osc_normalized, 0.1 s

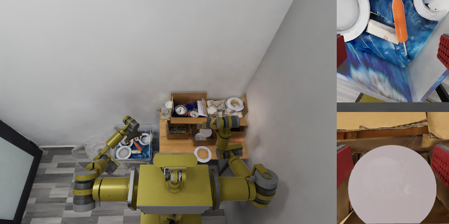R 452 -237 141, 44 1 -90, -2 -100 -2, 73. L 496 310 -175, 0 0 -100, 51 -86 0, 83. Camera -183 30 1258, 56 -1 -83, 0 -100 0

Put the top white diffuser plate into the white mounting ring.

[0.000, 0.000, 0.000, 0.000, 0.000, 0.000, -0.63, 0.000, 0.000, 0.000, 0.000, 0.000, 0.000, -0.99]
